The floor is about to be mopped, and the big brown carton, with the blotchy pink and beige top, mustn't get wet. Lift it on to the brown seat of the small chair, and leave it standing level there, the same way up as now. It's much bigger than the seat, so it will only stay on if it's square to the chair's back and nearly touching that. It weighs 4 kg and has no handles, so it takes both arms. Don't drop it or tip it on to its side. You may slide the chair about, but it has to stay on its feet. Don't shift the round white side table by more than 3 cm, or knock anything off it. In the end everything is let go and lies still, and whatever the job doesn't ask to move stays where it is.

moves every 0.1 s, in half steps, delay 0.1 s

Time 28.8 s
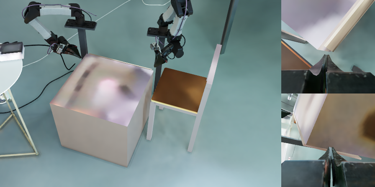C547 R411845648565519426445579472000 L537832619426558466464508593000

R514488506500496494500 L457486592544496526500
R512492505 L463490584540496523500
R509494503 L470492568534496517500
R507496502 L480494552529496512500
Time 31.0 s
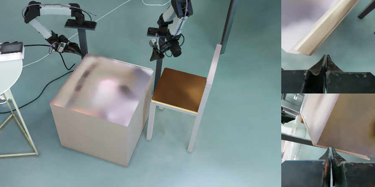C547 R413839649568516428450582471000 L530830632419554476463484592000

R429500467486474538500 L502510491
R434510461486468538500 L500510487494500500500
R435510457485466540500 L500510485494500500500
R434506453483466541500 L500510485492500500500
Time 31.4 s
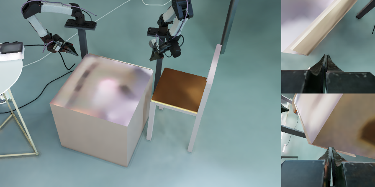C547 R406839645574524437443572460000 L530832633419553477463482591000

R436502448483466541500 L501510483490500501500
R439502443481466539500 L501510481490500501500
R446500439481466539500 L500508479490502501500
R447496437481464539500 L498508480490502501500
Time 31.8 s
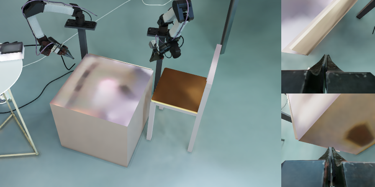C547 R401841639581533451442559444000 L530833632419553477462482591000

R447494430479464540500 L497508482490500503500
R446490426477464540500 L495508483490502503500
R451488423477464540500 L493506485491502505500
R455484422477464540500 L494504481489502503500
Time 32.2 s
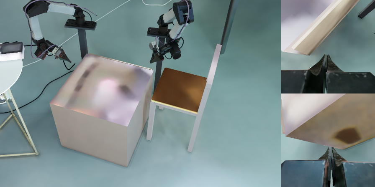C547 R397842631583542465447545429000 L531835631419554476462483591000

R455482415477464540500 L495504483489502503500
R456480411475464541500 L493506485489502505500
R457478406473464542500 L493506485491502505500
R458476404473464542500 L493506485489502505500
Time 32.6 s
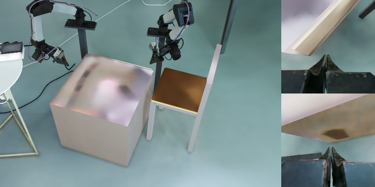C547 R396842622582553478457532416000 L530837631419553476462484591000

R459472400471466542500 L493504483489502503500
R459470393469466543500 L492506486489502505500
R462466388469466543500 L492506486489500505500
R460464382467466543500 L493506485489500505500
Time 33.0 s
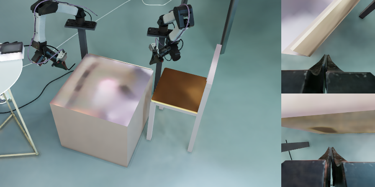C547 R394842612576565490470520407000 L530838631418552476463484591000

R460460376466468546500 L493504483489500503500
R460456374464468546500 L494504481489500503500
R458452369462470547500 L494504481489502505500
R456450361460472548500 L493504483489502505500
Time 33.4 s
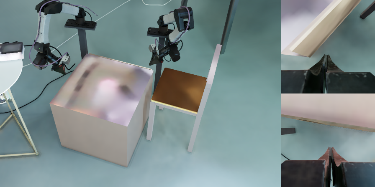C547 R393842599563578498488507401000 L530840630418552475462484591000

R456452382465480538500 L493502485489502505500
R455450380464484538500 L492500488489502505500
R453450374462484539500 L492500486489502505500
R457452379462486534500 L493500483489502503500
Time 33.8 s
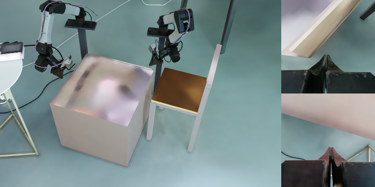C547 R391840590553585498497500400000 L529841630418551475462484591000

R457450367460484535500 L493500483489502503500
R456454363459486537500 L493500483489502503500
R456458367461488537500 L493498485489502505500
R458468369463488536500 L493498485489502505500
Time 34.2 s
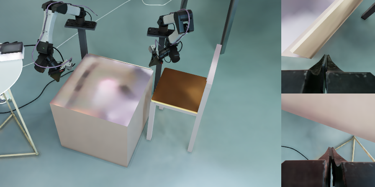C547 R388836577541591493506490401000 L529841629418551475463486592000

R457476367463490536500 L493498483489502505500
R456480367462490534500 L493498485489502505500
R456476363460492535500 L493498485489502503500
R455470357456494534500 L493498485489502503500
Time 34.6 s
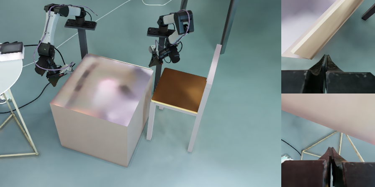C547 R385835565529595487514483402000 L529841629417550474463486592000

R455466351454494535500 L493500485489504503500
R460464349452494533500 L492498488491502505500
R464462346452494533500 L492498488489502505500
R466460345449496532500 L492498488489504505500
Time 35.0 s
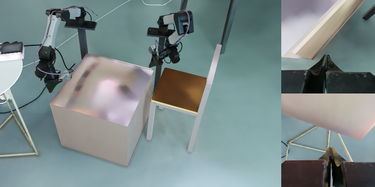C547 R381835549516596477521474406000 L529842628417550474463488592000

R470460373458496525500 L492498488491504505500
R477456375455498524500 L493496485490504503500
R481454370453496523500 L491496490491504505500
R486452356447496524500 L491496490491502505500
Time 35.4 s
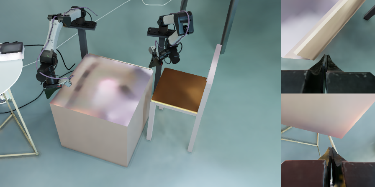C547 R380835539509595469525468409000 L529842627417550474463488592000

R497450359446494523500 L493496490491502505500
R502448374449496519500 L493496490491502505500
R503444386451496517500 L493496490491502505500
R499440394452498515500 L495498491492502502500
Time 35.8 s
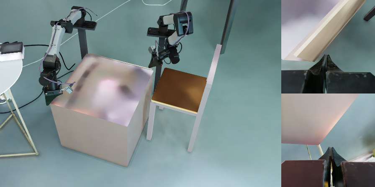C547 R383836527505591458531459414000 L528842627416548473464489593000

R494438404456498513500 L498500492494502502500
R492442411457498511500 L500500494
R490446419461498510500 L501502496
R492450425463500509500
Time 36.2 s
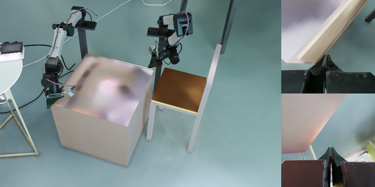C547 R384837522504588453533454418000 L528842626416546472465491593000

R496452426463500509500
R497452428463498509500
R498450425463498509500
R493444427463500509500
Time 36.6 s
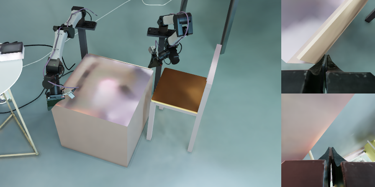C547 R386839520503587451534453419000 L528842626416546473465491593000

R490438432465500509500
R488438439467502508500
R488436439467502508500
R488436439467502508500
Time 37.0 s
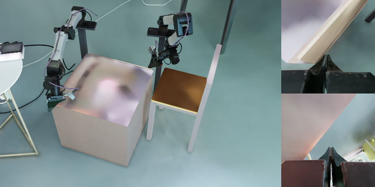C547 R386840519503586450535452420000 L528842626416546472465491593000

R488438441468500505500
R489440445470500505500
R491446450472500504500
R492460461478500504500
